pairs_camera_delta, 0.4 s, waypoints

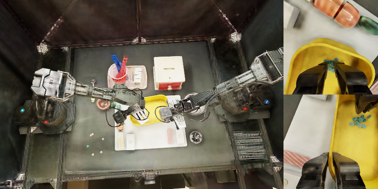R 110 129 941, -53 45 72, -32 -89 32, 5. L -19 99 964, -2 35 93, -52 -80 29, 9. Camera 976, -1 -36 -93

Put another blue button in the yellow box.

R: position x=+0 y=+0 z=+0 rotation rx=-0.1 ry=+0.1 rz=+0.4 grip=-5 | L: position x=+2 y=+0 z=+7 rotation rx=+0.2 ry=+0.4 rz=-0.5 grip=-9
